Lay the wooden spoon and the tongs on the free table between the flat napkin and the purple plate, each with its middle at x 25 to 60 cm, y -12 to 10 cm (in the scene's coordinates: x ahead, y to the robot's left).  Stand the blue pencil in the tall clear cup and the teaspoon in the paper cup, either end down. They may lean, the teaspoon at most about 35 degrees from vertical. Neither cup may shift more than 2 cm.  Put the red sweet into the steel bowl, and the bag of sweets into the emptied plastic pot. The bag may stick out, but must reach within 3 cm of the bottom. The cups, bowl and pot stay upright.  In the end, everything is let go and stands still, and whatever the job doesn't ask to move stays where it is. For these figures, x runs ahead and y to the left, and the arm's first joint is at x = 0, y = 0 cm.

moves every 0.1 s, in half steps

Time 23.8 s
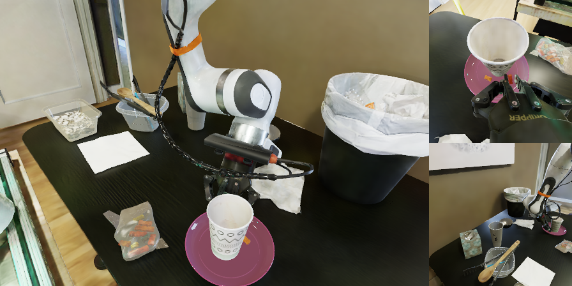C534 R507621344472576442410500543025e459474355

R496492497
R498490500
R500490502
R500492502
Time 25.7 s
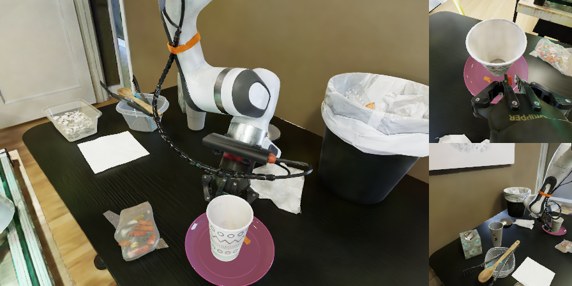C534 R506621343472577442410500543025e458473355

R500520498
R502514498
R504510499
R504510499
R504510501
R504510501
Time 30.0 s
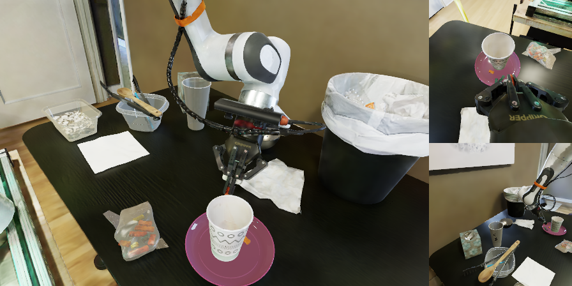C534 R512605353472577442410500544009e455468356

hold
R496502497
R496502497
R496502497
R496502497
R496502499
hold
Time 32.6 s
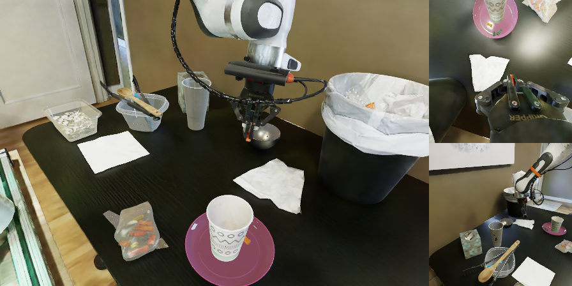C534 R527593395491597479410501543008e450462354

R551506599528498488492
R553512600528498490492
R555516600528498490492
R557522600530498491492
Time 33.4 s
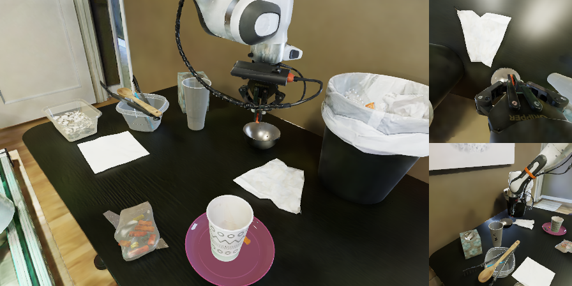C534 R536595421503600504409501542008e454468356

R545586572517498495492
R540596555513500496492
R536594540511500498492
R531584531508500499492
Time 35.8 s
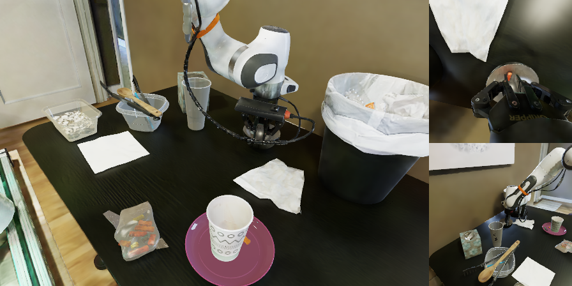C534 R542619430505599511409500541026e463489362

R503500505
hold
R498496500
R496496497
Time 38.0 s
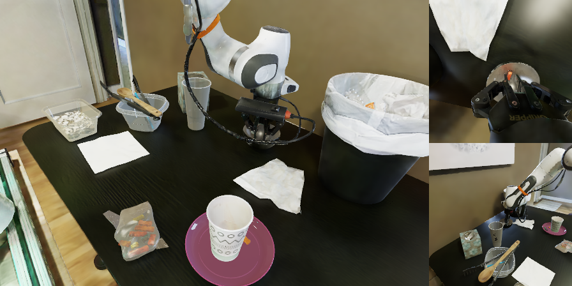C534 R542619431505599511409500541026e463489362

hold
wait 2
R499470496
R497440493
R492400489
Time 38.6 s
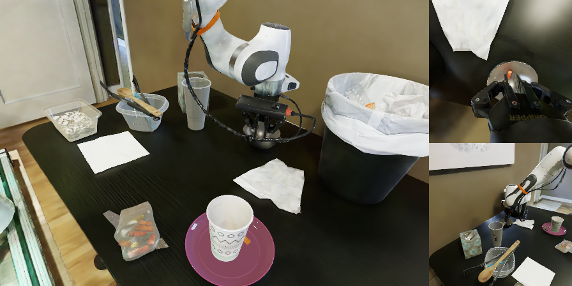C534 R543616430505599511409500541026e462486361

R484372485
R460364483498494502500
R438368484498488502500
R417398487498482502500
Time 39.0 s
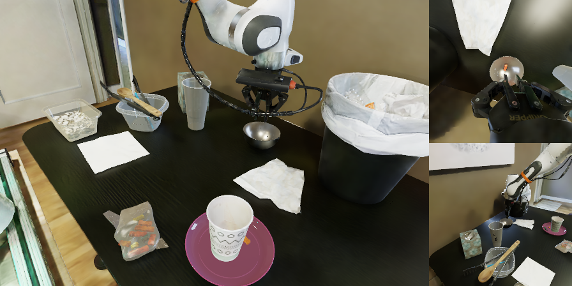C534 R539597430505599511408500538026e457473358

R405426489496480501500
R398456492496478501500
R396474493494476501500
R399482496494474499500
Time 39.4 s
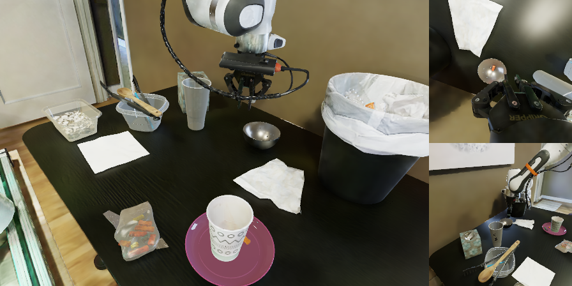C534 R524589429501600509404498528026e449462355

R403486499494472497500
R407484501495472495500
R410484504497472493500
R412482506497472493500
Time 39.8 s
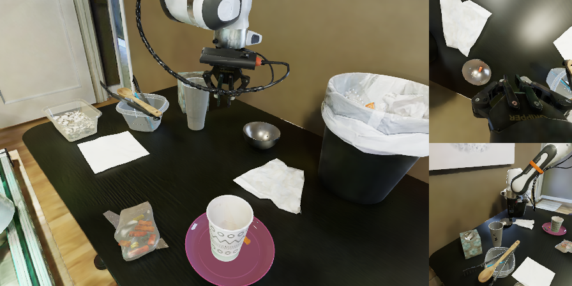C534 R508588429498600506401498515026e443456354

R412482508497472493500
R413482510497472493500
R415482515497472493500
R416482519499472494500
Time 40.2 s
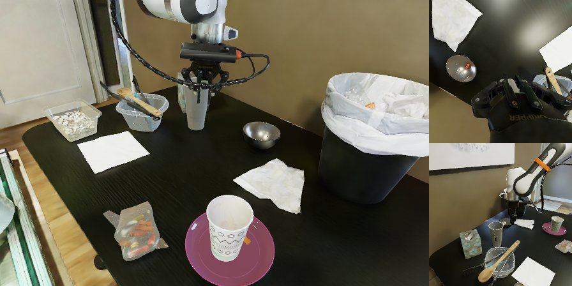C534 R493586430497600502400497502026e437451353

R418482521499472494500
R421482526499472492500
R422482530499472492500
R421482536499472492500
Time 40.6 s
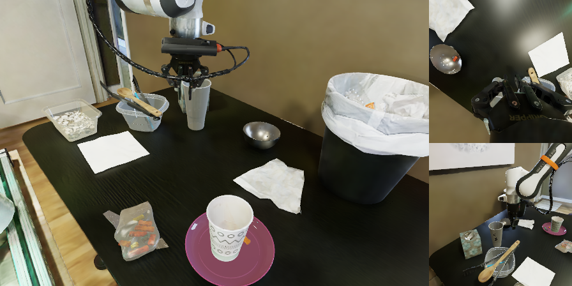C534 R481585432497600499401497490026e432448353

R423482540499472494500
R424482544499472494500
R426484547499472494500
R427484549499472494500
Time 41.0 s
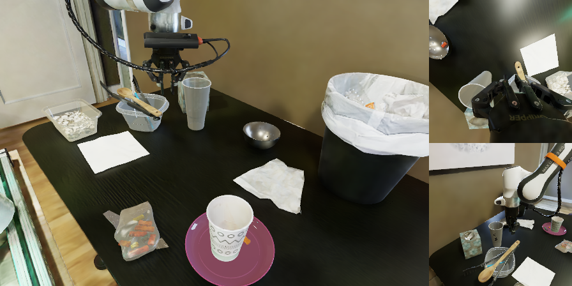C534 R465584438499600498403498475026e427446354

R427484553497472493500
R428484555497472493500
R430484560497474493500
R433482564497474493500
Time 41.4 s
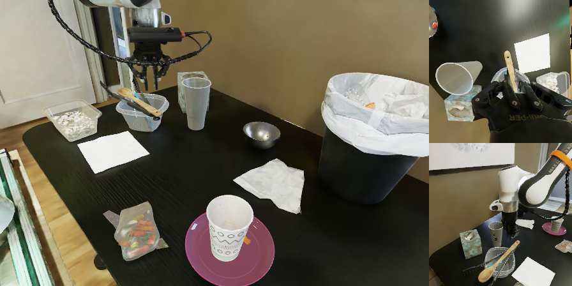C534 R452583443500600495408498461026e423446356

R434482570497476495500
R435488577499476496500
R438498581499476496500
R461504569499482496500
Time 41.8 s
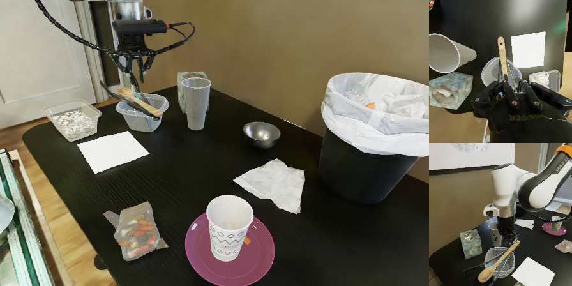C534 R440581449503600493414499449026e420446359

R469520568499484496500
R479528566500486498500
R481534566500488498500
R484530562500490498500
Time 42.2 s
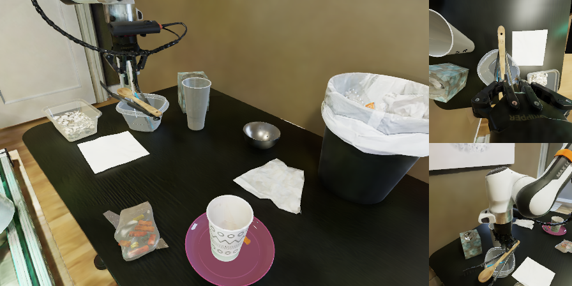C534 R435584453504600492419499442026e420448363

R488528559500492498500
R493526556500494498500
R498524552
R500524551502496498500
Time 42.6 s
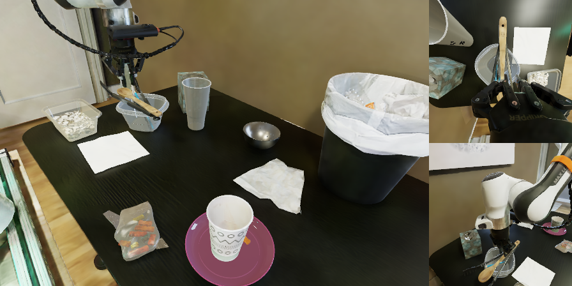C534 R432587455505599491422498438026e421451366

R500522549
R501522547503496496500
R501522547
R503518545
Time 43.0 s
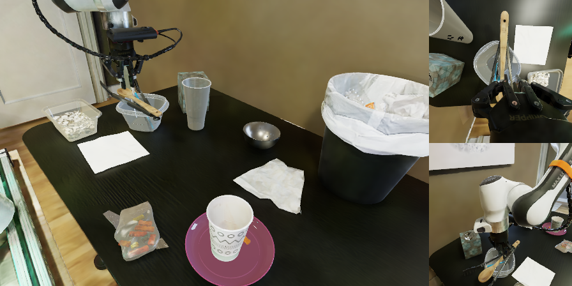C534 R431589456505599491423498436026e422452368

R505514543
R509510542
R512508540
R512508538
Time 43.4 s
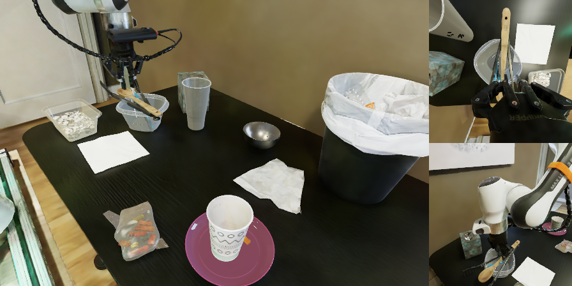C534 R431589458506599491424499435026e422453369

R509508534
R504506525
R501504516
R501500506
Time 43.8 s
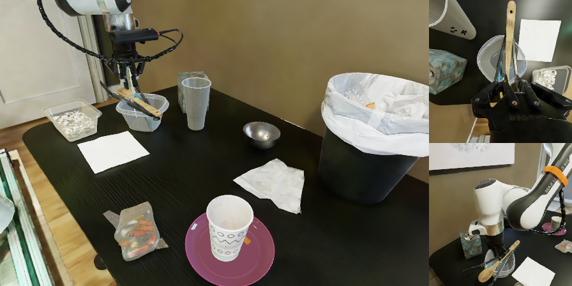C534 R431591462506599492423500436026e423455371

hold
R501496496
R501496494
R501496494
R501496494
R501496494
R501496494
R501496494
R501496494
R503516496
R502538498
R504556501
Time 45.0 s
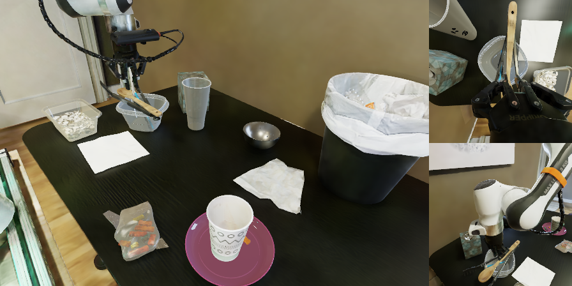C534 R433592462507599492423500436026e423456372

R499574508
R495574515
R495566519
R494550523
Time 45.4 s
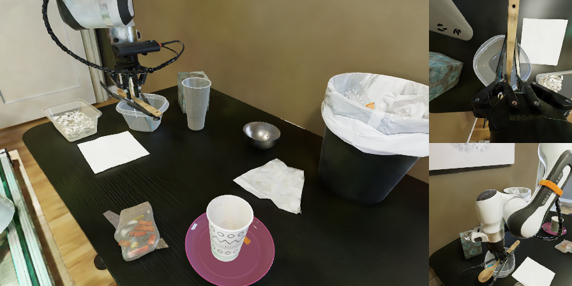C534 R433600460507599490423500436026e424460375

R496538528
R496530526
R496528524
R495524521
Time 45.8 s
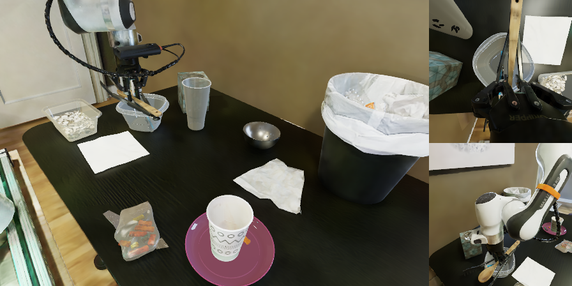C534 R433602461507599490423500436026e425461376

R495524521
R495522519504498503474
R495520519504498503474
R495518519504498503477
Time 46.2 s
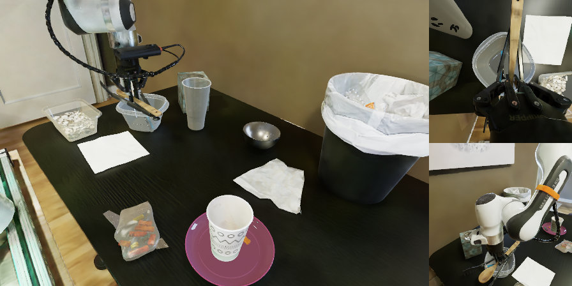C534 R433603461507599490423500436017e425462377

R495518519504500503483
R495518517504500503483
R496516514502500502483
R497516508
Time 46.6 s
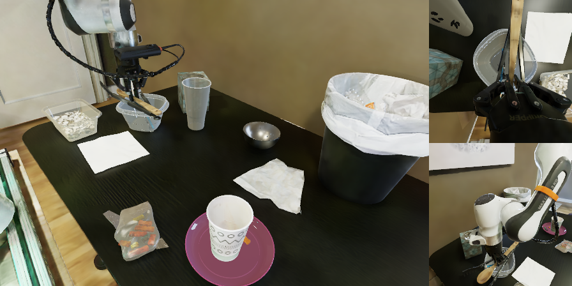C534 R433603463507599492423500436017e425462377

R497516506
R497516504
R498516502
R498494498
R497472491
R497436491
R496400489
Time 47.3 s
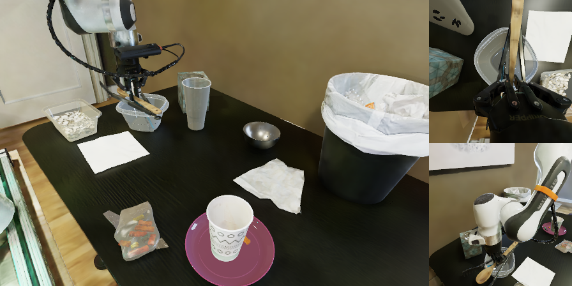C534 R433603464507599492423500436017e425463377

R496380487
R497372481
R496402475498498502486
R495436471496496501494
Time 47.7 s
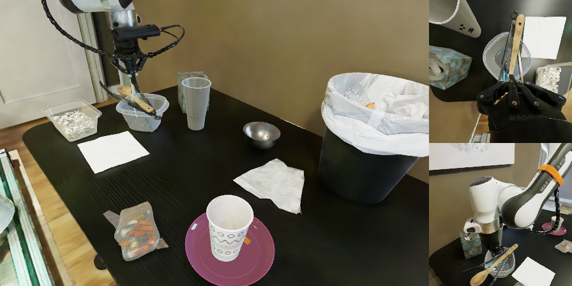C534 R433588467508600494422503437000e423456372

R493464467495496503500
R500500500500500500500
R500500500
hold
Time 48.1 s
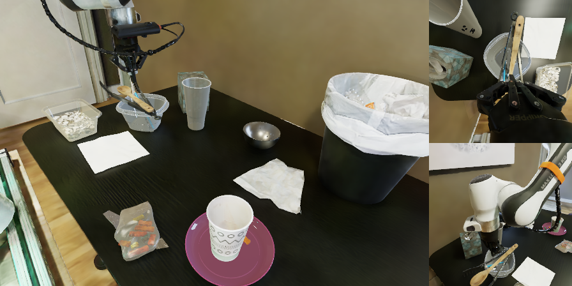C534 R433587467508600494423503437000e422456372

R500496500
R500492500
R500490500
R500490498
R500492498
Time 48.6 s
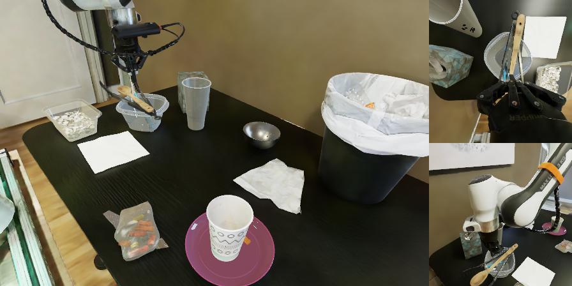C534 R433588468508600495423503437000e422456372

R501492496
R501492494
R497510491496504499527
R492528487494510499527
R490550484492512501524
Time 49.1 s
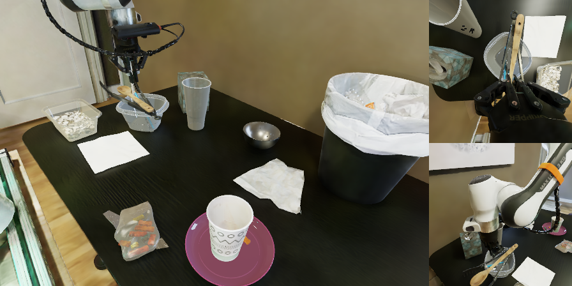C534 R433588467508600494421503439018e422457373

R490564484492512501514
R494560489492508501500
R499556496494504501500
R501548504
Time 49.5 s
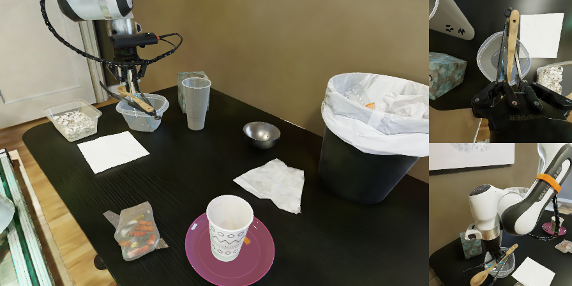C534 R432595465508599490419500441028e423459375

R503542509
R501540508
R500532510
R499530508
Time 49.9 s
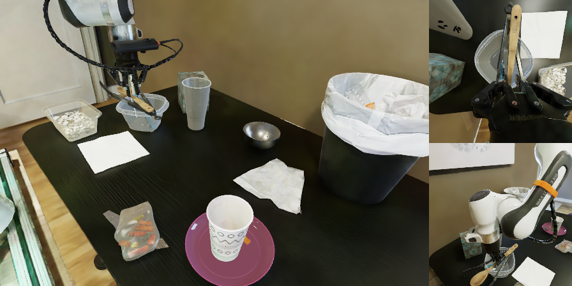C534 R432599464507599489419500442027e424462377

R499528506
R499530504
R500532502
R500528502
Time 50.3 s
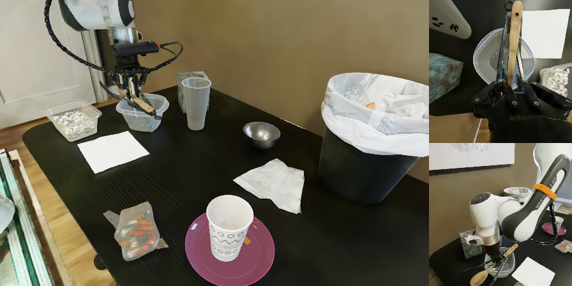C534 R432602464508599489419500442027e424463378

R499522504
R499516504
R499512506
R499512506
R499512506
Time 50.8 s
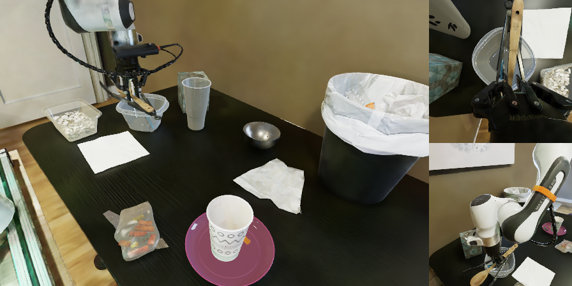C534 R432603464507599489419500442027e424463379

R499512504
R499508504
R502506502
R502502502
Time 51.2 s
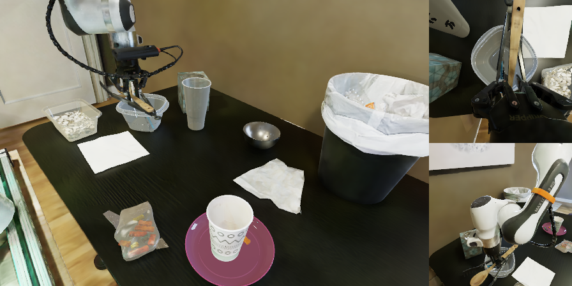C534 R431604465507599490419500442027e424464379

hold
hold
hold
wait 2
R498498498500500500473
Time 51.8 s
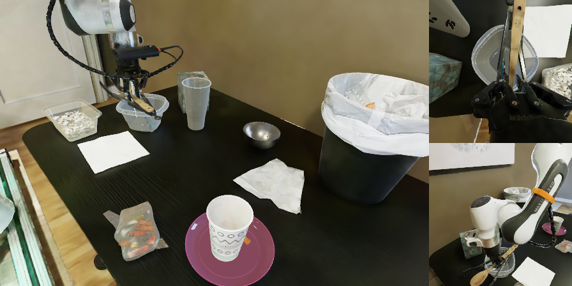C534 R432604465507599490419500442026e425464379

R498498498500500500473
R500498498500500500476
R500498498500500500484
R500498498500500500484
R500498498500500500484
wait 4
R500476498
R500456498
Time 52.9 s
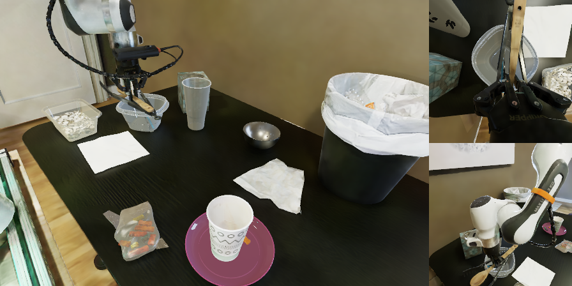C534 R432604465507599490419500442016e424464379

R498420498
R497392493
R494384487
R493390483
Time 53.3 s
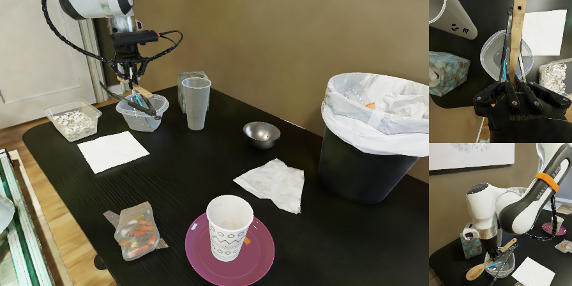C534 R432591468509599492418503443016e422459375

R493424479495498503490
R492458474495498505490
R492484474495496505490
R490498474495496507490
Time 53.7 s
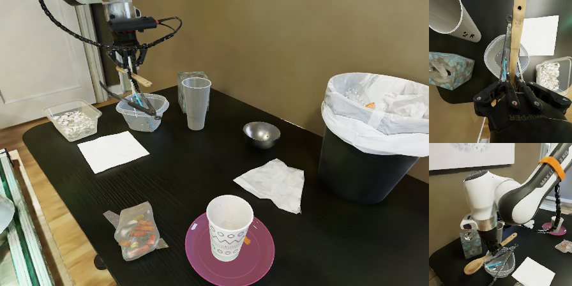C534 R433584467510599492418504443016e421455372

R492498476495496507490
R491496480497496508490
R494494485497498506490
R496492489
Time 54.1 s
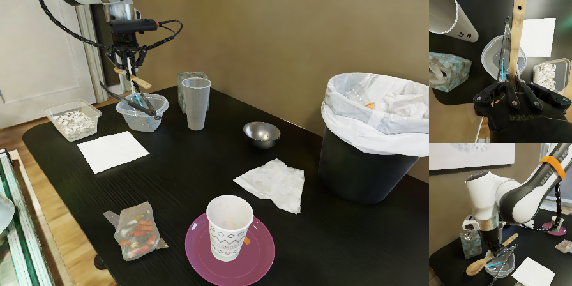C534 R432585465507599490418501442016e421455371

R497492493
R496496497
R498498500
hold
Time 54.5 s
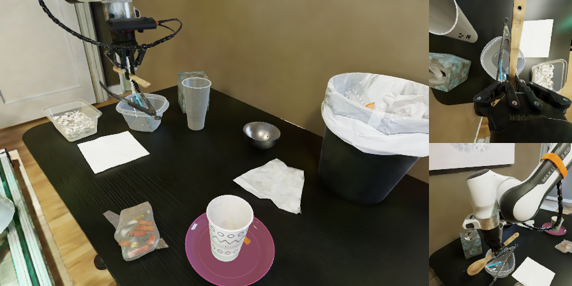C534 R431584465507599490418500442016e421454371

hold
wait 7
R514504478500510500490
R525504455502520500490
R537506431502532500490
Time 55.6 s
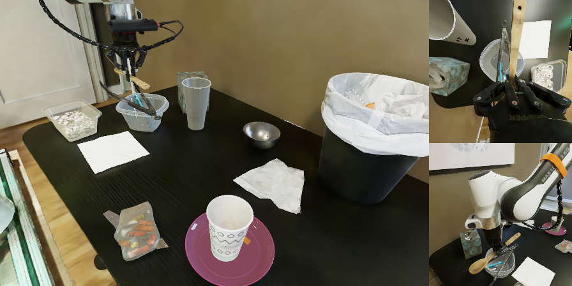C534 R432584463506599489417499444016e421454370

R544502418506538499490
R545500412507542497490
R541498409509544497490
R539496409509544497490
